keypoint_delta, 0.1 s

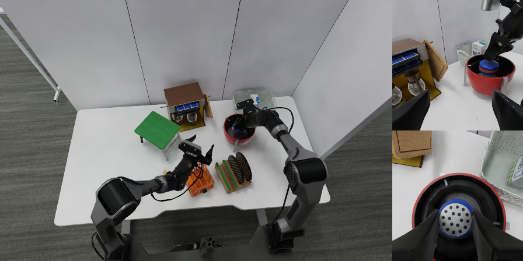R 204 885 568, -25 84 48, 89 1 46, 37. L 32 857 448, 48 25 84, 86 6 -51, 77. Camera 1035, 0 86 51, 100 0 0

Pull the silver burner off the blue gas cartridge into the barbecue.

R480450489526499516459499482 L500500500504500498496499502
